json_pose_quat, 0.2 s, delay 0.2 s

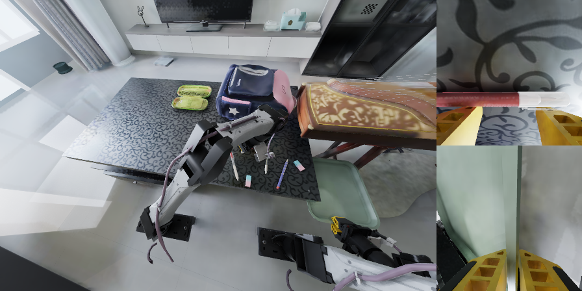R 101 -444 -64, 63 6 -77, -78 2 -63, 9. L 379 -83 16, 20 17 -97, -57 82 3, 54. Camera 62 -8 551, 48 13 -87, 14 -99 -7
{"right": {"position": [0.101, -0.444, -0.064], "rotation": [0.260, -0.666, 0.666, -0.214], "gripper": 0.009}, "left": {"position": [0.379, -0.083, 0.016], "rotation": [0.121, -0.295, 0.946, 0.054], "gripper": 0.054}}

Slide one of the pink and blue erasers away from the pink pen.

{"right": {"position": [0.103, -0.400, -0.058], "rotation": [0.254, -0.695, 0.637, -0.217], "gripper": 0.000}, "left": {"position": [0.333, -0.118, 0.016], "rotation": [0.119, -0.315, 0.940, 0.050], "gripper": 0.053}}
